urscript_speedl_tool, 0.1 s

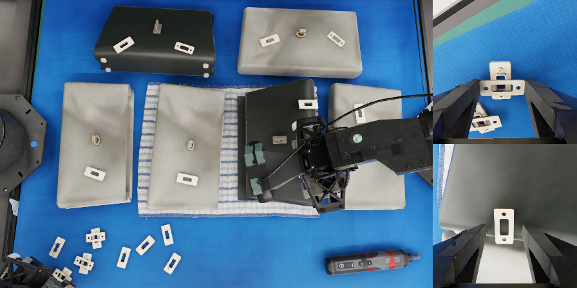R 160 678 95, 2 100 1, -18 0 98, 30. L -307 761 -103, 0 100 2, -86 -1 51, 36. Camera 778, -1 98 21, 100 1 0

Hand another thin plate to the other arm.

speedl(in_tool([0.002, 0.013, -0.021, 0.01, 0.08, 0.00]), a=5) # right
rq_move(121) # right
speedl(in_tool([-0.010, 0.000, -0.025, 0.00, 0.00, 0.00]), a=5) # left
rq_move(145) # left
